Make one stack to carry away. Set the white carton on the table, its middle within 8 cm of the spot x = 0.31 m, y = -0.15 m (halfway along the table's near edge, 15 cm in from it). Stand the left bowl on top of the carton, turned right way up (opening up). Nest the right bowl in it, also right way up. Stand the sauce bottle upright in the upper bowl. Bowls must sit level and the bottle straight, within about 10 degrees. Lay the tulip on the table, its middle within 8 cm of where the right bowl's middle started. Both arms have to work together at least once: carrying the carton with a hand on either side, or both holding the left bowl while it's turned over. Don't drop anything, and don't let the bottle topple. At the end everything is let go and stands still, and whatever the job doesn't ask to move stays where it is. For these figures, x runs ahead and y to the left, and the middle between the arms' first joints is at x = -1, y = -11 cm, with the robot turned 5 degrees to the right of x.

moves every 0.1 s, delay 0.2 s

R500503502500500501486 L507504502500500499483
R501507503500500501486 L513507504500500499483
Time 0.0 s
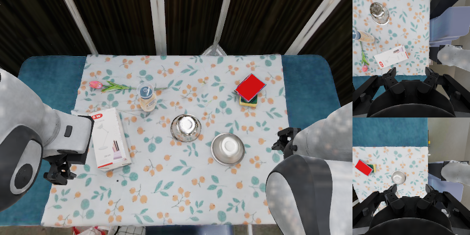C568 R565639271500600500492499400085e557554153 L441642277499600495495495400085e434554162

R502517508500501503475 L533519509500501497469
R504527512501501505485 L552530515500501495478
R506542519501502508473 L572543520500502494469
R507554523501501511482 L583553522499502493478
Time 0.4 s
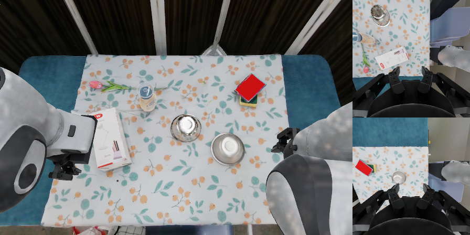C568 R566641272499600500491500400062e558553155 L446643279501600497494497400055e434553166

R507564527500501513473 L588558524498501493470
R508569529500501513479 L590560525498501493478
R508572531500502513489 L590559526497501492487
R508573532500502513500 L591557529497501492500
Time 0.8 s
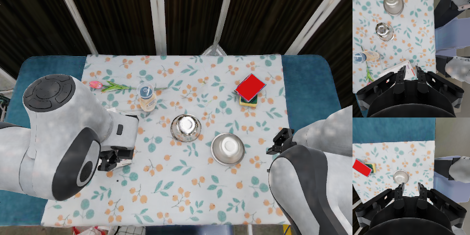C568 R568655278488599503489501401031e560550167 L470657284508600498490499401020e435549180

R508571532500501513500 L592556531497501492500
R509569532500501512500 L593557532498500492500
R510563532500501510500 L593558531498500492500
R510559532500501508500 L593558531497500491500
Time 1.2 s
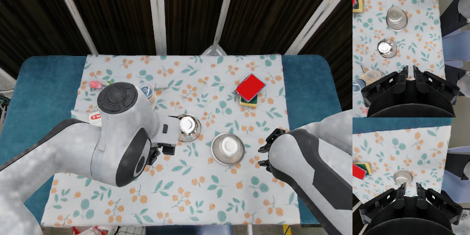C568 R570674285474596505486501401030e564547187 L496671291515599498486500401016e442547202

R510552529500500506500 L587555529497500492500
R509547526501500505500 L581551528497500492500
R508539522501499504500 L568544524498500493500
R507533519501499503500 L558537521498499494500
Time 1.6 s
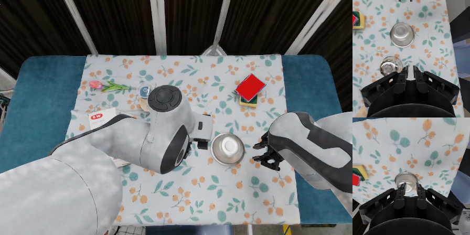C568 R572689292464593506484500401030e565549208 L522686298522597496484500401016e452554225

R507525515 L543528516499499496500
R506519512501500501500 L532520513499498497500
R505513508 L521513509
R504509506 L513508506
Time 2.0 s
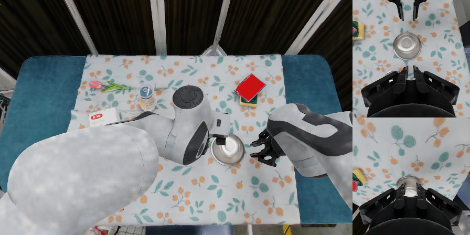C568 R573695296462592506484499401030e565552217 L533693301526596495483499402016e458560235

R504507504 L508506504
R504506503 L506505502
R503506503 L505505501
R503506502 L505505501
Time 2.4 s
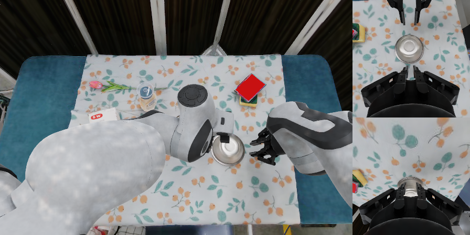C568 R573696296462592506483499401030e565553219 L535694303527596495483499401016e459561238

R504506502 L504505501
R503505501 L504504501
R502503501 L502503501
hold
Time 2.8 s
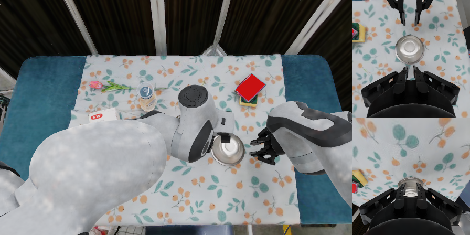C568 R574697297462592506484500401030e565553220 L536695303527596495485499401016e460562238

hold
hold
hold
hold
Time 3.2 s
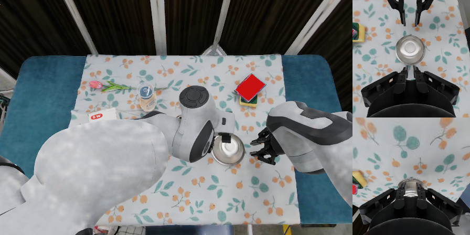C568 R574697297462592506484500401030e565553221 L536695303527596495485499401016e460563239

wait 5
R498507500 L500506499
R497514500500500501500 L501512499
R496519500 L502517499
R496522499 L503519499500501500500
R497521500 L504518499
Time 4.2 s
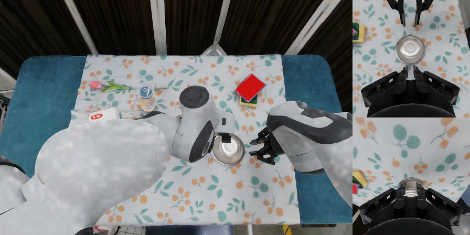C568 R573699297461592507483501401030e565554222 L536696303527596495485499401016e460563239

R498518501 L505515500
R499516503 L506513500
R499514504 L506512501
R499514504 L506512501
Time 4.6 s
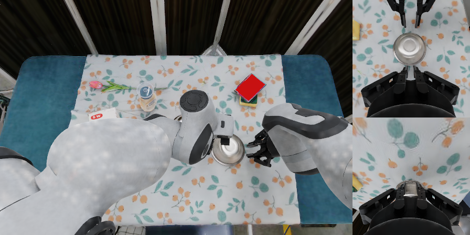C568 R572703296461592507483500401030e564556226 L536701302527596495484499401016e461565242

R499514503 L506512502
R499511503 L505510502
R500509503 L504507502
R500506503 L504505502
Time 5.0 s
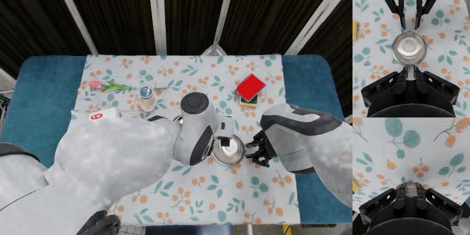C568 R572706296461592507483500401030e564557228 L537703302527596495484499401016e462566243

R500504503 L503504502
R500504503 L503503502
R500504503 L503503501
R500504502 L503503501
R500503502 L502503501
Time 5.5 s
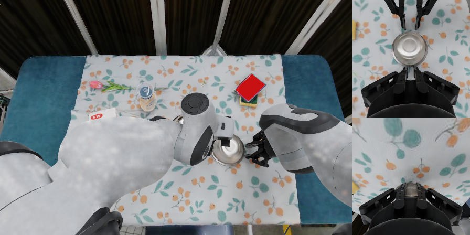C568 R572706297461592507483500401030e564557229 L537704303527596495484499401016e463567243

R500502501 L501502501
hold
L498500501
L498499501
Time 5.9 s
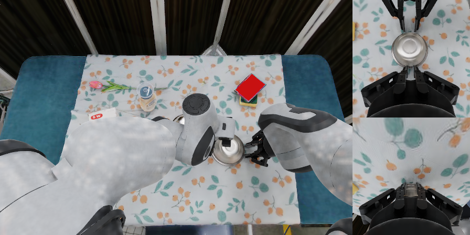C568 R572708297461592506484500401030e564558230 L538705303527596495484499401016e463567244

L498499501
hold
hold
hold
hold
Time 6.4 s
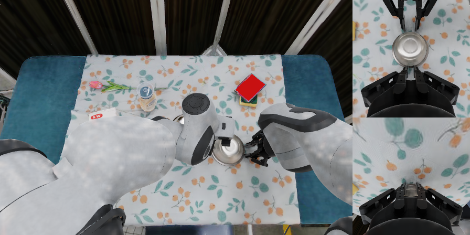C568 R572708297461592506484500401030e564558230 L538705303527596495484499401016e463568244

hold
R498499500 L504499498
R495499500 L509499498
R492499501 L511499498
R490499501 L511499498
R492499500 L508501499
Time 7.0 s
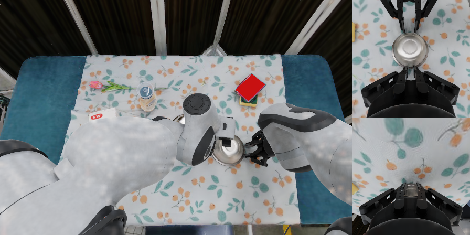C568 R571708298461592506484500401030e564558230 L540704303527596495483500402016e464568244

R491499500 L507501498
R491499499 L507501498
R491499499 L507501497
R491499499499499502500 L507499497
